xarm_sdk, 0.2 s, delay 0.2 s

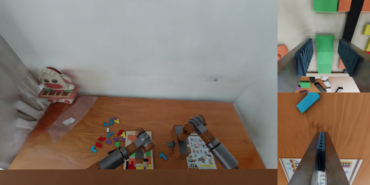R 325 -212 57, 1 3 -100, 100 0 1, 0. L 314 2 30, 0 3 -100, -100 0 0, 38. Base. Camera 58 -1 885, 66 0 -75, 0 -100 0
right.set_servo_cartesian([325.4, -212.0, 56.9, 179.5, -2.0, 90.0])
right.set_gripper_position(0)
left.set_servo_cartesian([314.2, 1.9, 30.1, -179.8, 1.7, -90.1])
left.set_gripper_position(369)
base.move(0.0, 0.0, 0.0)

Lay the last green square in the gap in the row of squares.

right.set_servo_cartesian([325.4, -211.9, 56.7, 179.5, -2.0, 90.0])
left.set_servo_cartesian([331.3, 41.5, 40.6, -179.6, 1.3, -65.3])
left.set_gripper_position(402)
base.move(0.0, 0.1, 0.0)
